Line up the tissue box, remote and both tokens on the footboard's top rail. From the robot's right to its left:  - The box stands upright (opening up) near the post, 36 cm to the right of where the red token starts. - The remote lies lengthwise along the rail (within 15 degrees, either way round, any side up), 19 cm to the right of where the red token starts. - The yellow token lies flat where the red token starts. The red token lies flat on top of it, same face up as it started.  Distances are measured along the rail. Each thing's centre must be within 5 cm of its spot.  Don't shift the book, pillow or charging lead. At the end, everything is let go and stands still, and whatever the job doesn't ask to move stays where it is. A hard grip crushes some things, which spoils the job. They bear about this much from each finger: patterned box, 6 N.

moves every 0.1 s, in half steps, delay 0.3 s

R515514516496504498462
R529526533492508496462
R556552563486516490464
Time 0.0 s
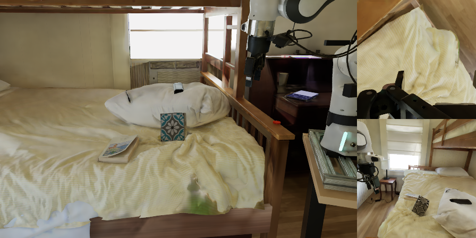C518 R567556507497599512448509415088e685457502

R578568585480522487473
R594580601476524485482
R601584608474526486491
R602584610472526487500
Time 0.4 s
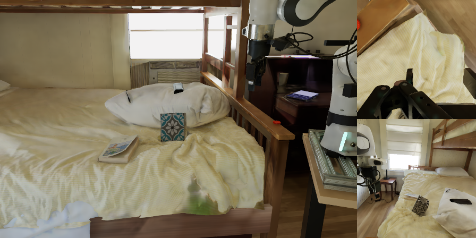C518 R571561512502600509444509418063e684457503

R602584607473526489500
R592580599473524489500
R585578592476522489500
R570568581481518489500
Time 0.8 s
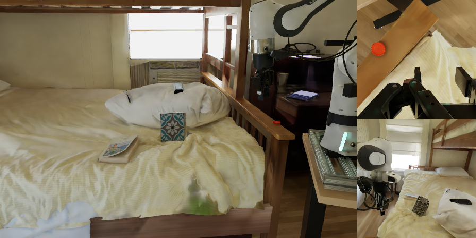C518 R586574529512599496433505426049e683456505

R558560572485514488500
R541544554490510492500
R529532543493506493500
R515516531
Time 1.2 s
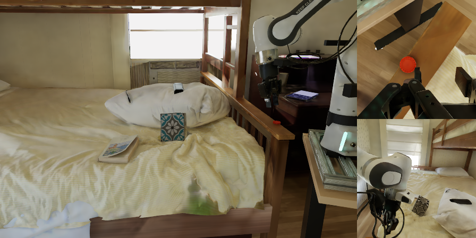C518 R599585542516597482424500435049e678455507

R507506522
R499500517
R498496516
R498496516
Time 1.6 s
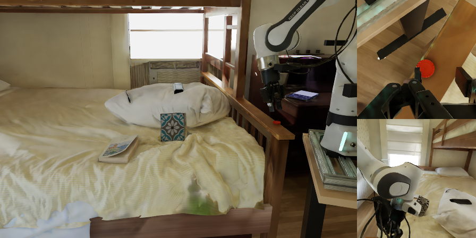C518 R604590546519595476421500438049e672453510

R500496514
R502498513
R501498509
R502500506
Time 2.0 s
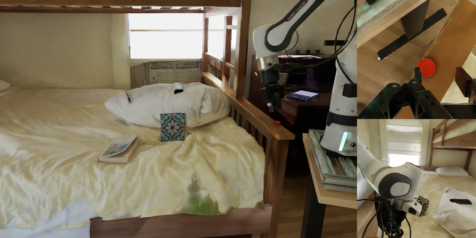C518 R604590547519595477421500438049e671453511

hold
hold
hold
hold
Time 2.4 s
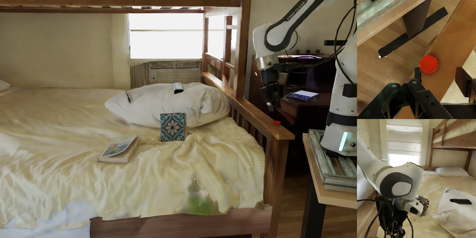C518 R604590548519595477422500438049e670453511

hold
R505520497500502500500
R511542498500504500500
R514564493
R520578487
R518568483
R513556484
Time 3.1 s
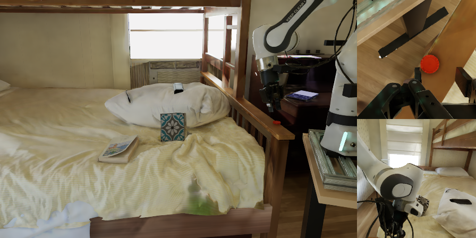C518 R604592549519595477422501438049e669453512

R506534487
R499518488
R498508489
R496504491499504506500
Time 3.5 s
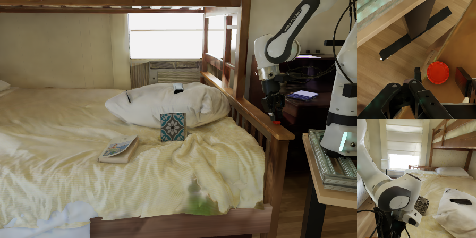C518 R607601548520595477422502438049e662452516

R496502491
R499500491
R500498493
R499498496
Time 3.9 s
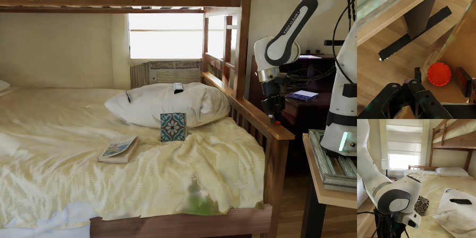C518 R607603548520595477421501439049e661452517

R498496497
R499496498
R499496498
hold
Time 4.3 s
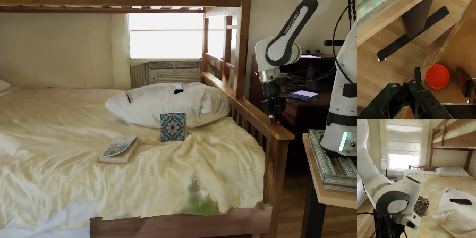C518 R607603547519595476421500439049e661452517

hold
hold
hold
hold
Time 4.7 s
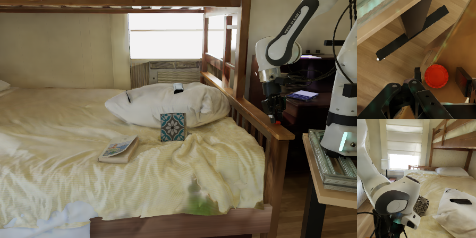C518 R607603547518596476421500439049e662452517

hold
R500500500499500498460
R501498502499500498460
R501500502499500498460
R501500502499500498462
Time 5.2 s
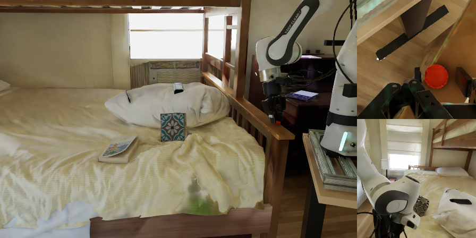C518 R607603547518596477421500439048e662452517

R497480507499500498470
R494460513499500498470
R478458546499500498470
R463462578
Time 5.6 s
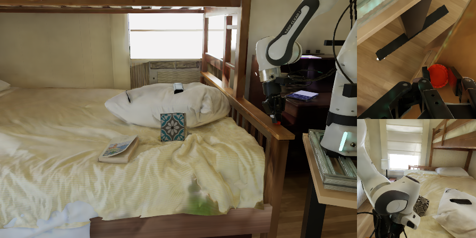C518 R607603547518596476420500439030e662452517

R465488585
R475516581
R491538559500496493490
R499546539501496490490
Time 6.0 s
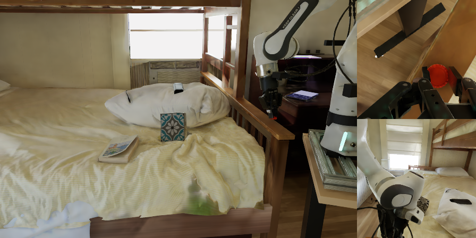C518 R603597551515596476420498440030e663452517

R502540528502496492490
R501528523503496493490
R500516522502496496490
R500510522503496498490
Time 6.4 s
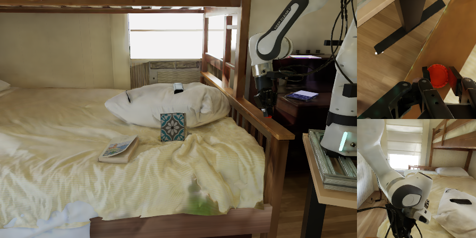C518 R600600557516596475419498441030e657452521

R499508520
R501508519
R502508518
R503508512
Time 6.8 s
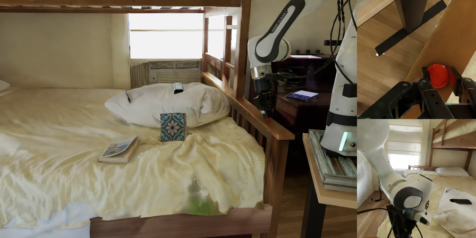C518 R600601558517595475420499441030e654452523

R502506506
hold
hold
hold
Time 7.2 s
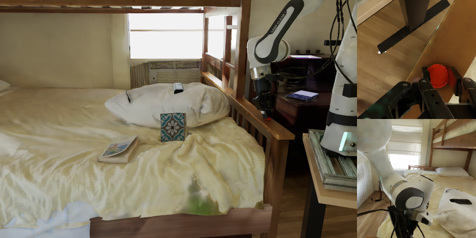C518 R601602560518595476420500440030e652453524

hold
R499500498500500500520
R499500498500500500520
R499500498500500500520
R499500498500500500514
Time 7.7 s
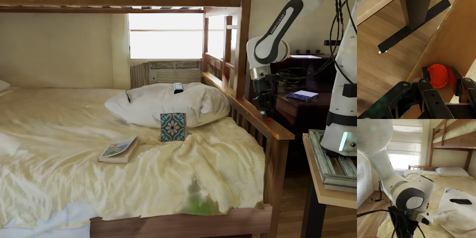C518 R601602560518595476421500439030e652453524

R494474506500500500506
R491448511
R462418525500506500494
R436394533499512498494
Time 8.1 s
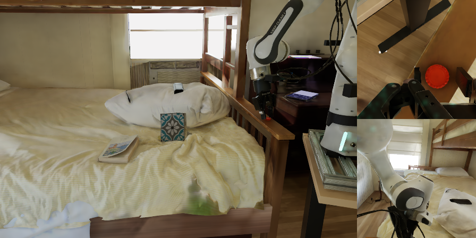C518 R600603560518595476421500439050e652453524

R394414539496524498495
R365446539495534496500
R343480535491540494500
R330506533489542491500
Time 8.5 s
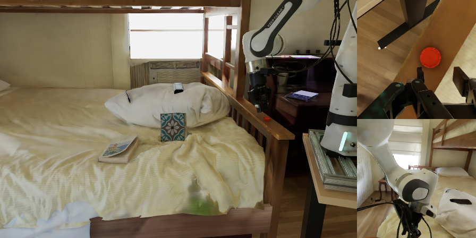C518 R594594565517596477420500440044e652453524

R323520533486542490500
R317524535485542488500
R315522536486542490500
R315516539486544490500
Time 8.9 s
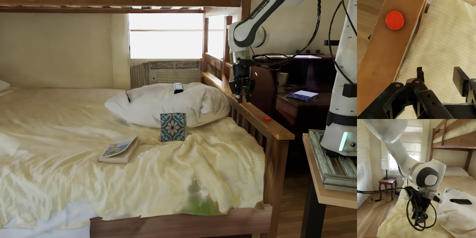C518 R573588573511596475411499454044e643455529

R315512539486544490500
R315510539487544492500
R324510535489540491500
R334510531489538491500
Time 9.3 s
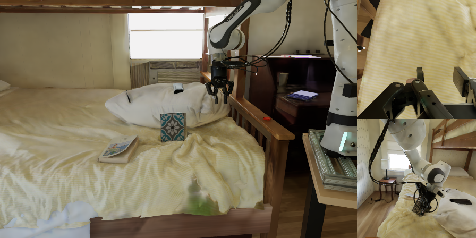C518 R547591579508595469404499473044e625464540

R358508525490532492500
R376506520490528492500
R407502511491522494500
R428498504491518494500
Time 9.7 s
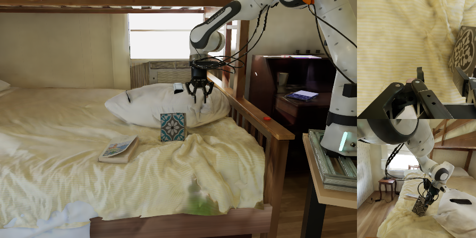C518 R524593586503594466400500491044e611476548

R453494495494512494500
R471492488494508494500
R482490483495506496500
R488488482495504496500
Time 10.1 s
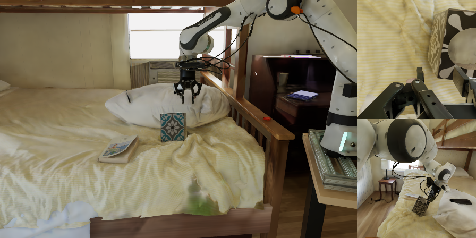C518 R511595591501593464400501500044e603486553

R491488479495504496500
R493488478494504494500
R493492483495504496500
R496496491
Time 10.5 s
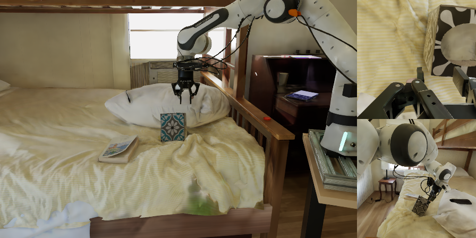C518 R509595591501593464400501501044e602488553

hold
R504502502
R504502502
hold
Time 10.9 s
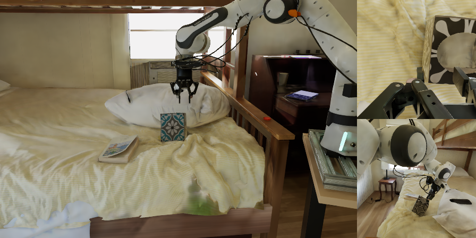C518 R508593588501592461400503503044e601489553

hold
hold
hold
hold
